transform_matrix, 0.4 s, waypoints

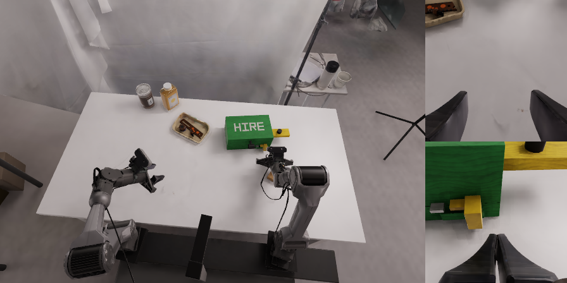R 399 -287 39, 81 1 -59, 2 -100 0, 0. L 221 210 171, 46 -53 -71, -75 -66 0, 55. Camera -150 -30 1059, 51 2 -86, 6 -100 1
right matrix: 0.587 0.019 0.809 0.399 0.013 -1.000 0.014 -0.287 0.809 0.002 -0.587 0.039; gripper: 0.000
left matrix: 0.466 -0.754 0.462 0.221 -0.532 -0.656 -0.535 0.210 0.707 0.003 -0.707 0.171; gripper: 0.055

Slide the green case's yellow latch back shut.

right matrix: 0.575 0.029 0.818 0.426 0.018 -1.000 0.022 -0.273 0.818 0.002 -0.575 0.029
left matrix: 0.465 -0.755 0.463 0.221 -0.534 -0.656 -0.534 0.210 0.707 0.001 -0.708 0.171
